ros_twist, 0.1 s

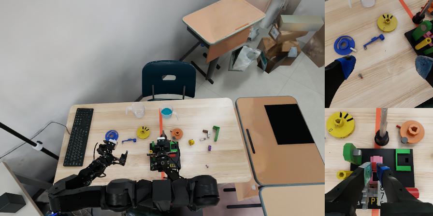R 291 0 124, 70 2 -72, 4 -100 0, 6. L 265 233 200, 67 -32 -67, -43 -90 0, 91. Camera -87 -10 1242, 50 0 -87, -3 -100 -2

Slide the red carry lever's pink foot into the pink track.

right_twist: {linear: {x: -0.024, y: -0.001, z: 0.001}, angular: {x: 0.02, y: 0.05, z: 0.02}}
right_gripper: {position: 0.000}
left_twist: {linear: {x: 0.000, y: 0.000, z: 0.000}, angular: {x: 0.00, y: 0.00, z: 0.00}}
left_gripper: {position: 0.092}
